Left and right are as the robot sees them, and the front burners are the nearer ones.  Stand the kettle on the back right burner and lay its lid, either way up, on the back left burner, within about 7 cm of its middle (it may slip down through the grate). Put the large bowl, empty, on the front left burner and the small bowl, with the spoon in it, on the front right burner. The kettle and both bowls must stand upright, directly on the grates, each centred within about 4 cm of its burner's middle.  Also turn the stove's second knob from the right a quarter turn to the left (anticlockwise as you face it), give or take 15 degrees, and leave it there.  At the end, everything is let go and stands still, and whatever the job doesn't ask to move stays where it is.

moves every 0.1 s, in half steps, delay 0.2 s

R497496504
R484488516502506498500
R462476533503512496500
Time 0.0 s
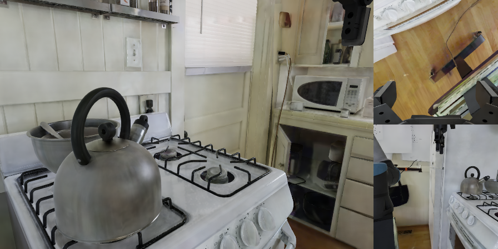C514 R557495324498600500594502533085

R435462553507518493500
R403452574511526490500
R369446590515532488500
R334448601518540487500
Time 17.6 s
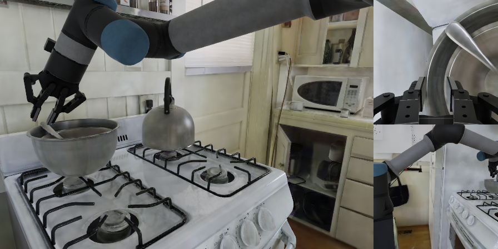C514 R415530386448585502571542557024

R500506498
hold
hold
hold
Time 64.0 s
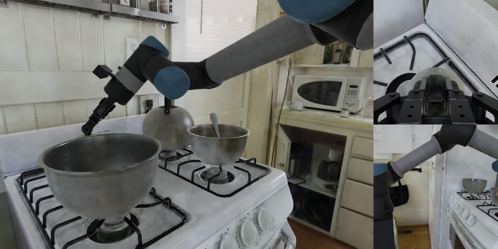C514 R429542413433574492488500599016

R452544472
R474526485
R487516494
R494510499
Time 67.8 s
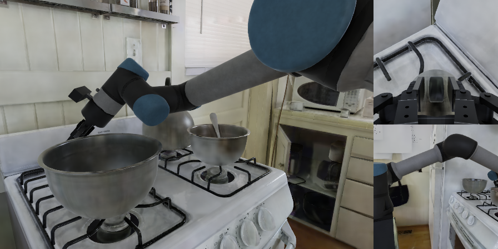C514 R416556405433573491487500599027

R512460500
R512460500
R510470501
R508480501
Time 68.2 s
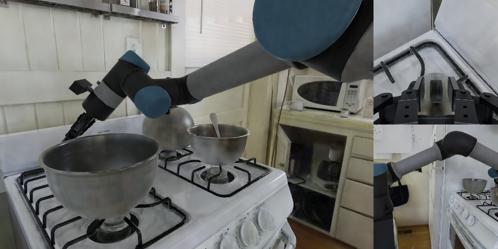C514 R417551406433573491487500599027

R506490501
R504496499
hold
hold
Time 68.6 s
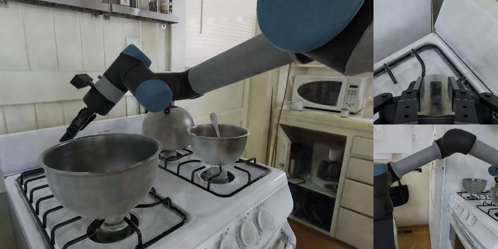C514 R418548406433573491487500599027

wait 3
R504502499
R516498500498496502500
R536492497495490505500
R562482494493482507500
R587472488489476512500
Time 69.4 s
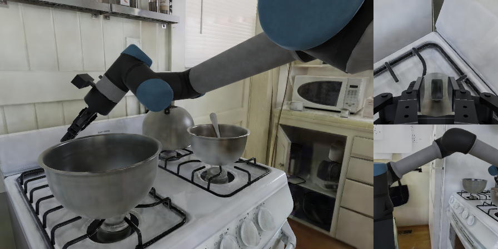C514 R419548406433573490486500599027

R615460483488472516500
R640448473485468522500
R662434462484466530500
R679420450483468539500
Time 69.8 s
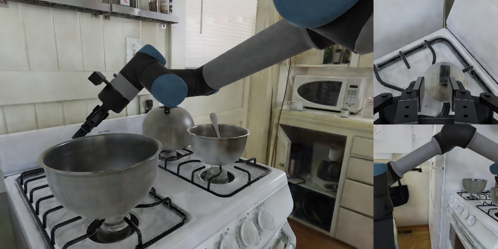C514 R428545404431570481477504597027

R694408440484470549500
R702396428485476556500
R707386420486482564500
R708380413489492570500
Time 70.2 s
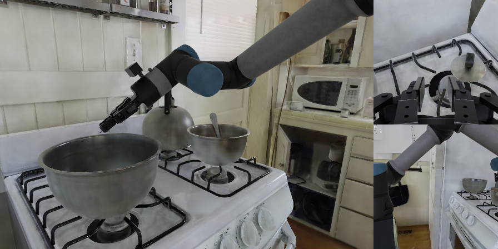C514 R449536399425558466463506593027

R706376410494500575500
R702378410496512577500
R694382411500520577500
R684392415504530574500
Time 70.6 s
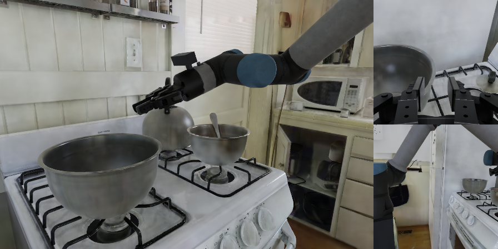C514 R474522389415533460457499590027

R673404420507536570500
R658418426511542565500
R642432432512544557500
R625444441511544549500
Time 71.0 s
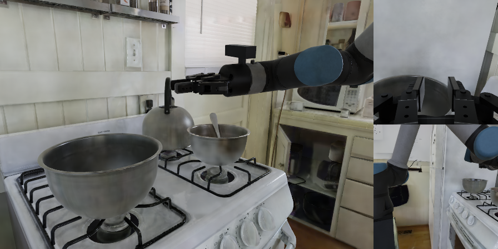C514 R494510380406508467466488593027

R606458451510542541500
R586470462508536531500
R563482473507528521500
R540490483504518514500
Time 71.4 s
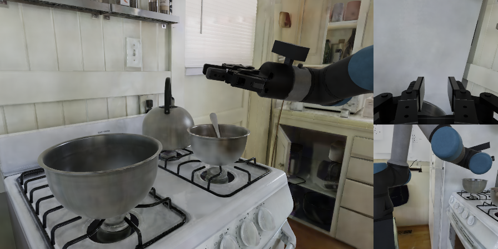C514 R512501371402484486490478597027

R523496491503510508500
R511498494501504504500
R504500497
hold
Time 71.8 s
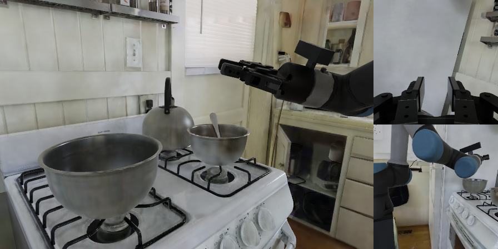C514 R518499369403478494500475597027

hold
R500504500498502502500
R500512500493506505500
R500528502485512512500
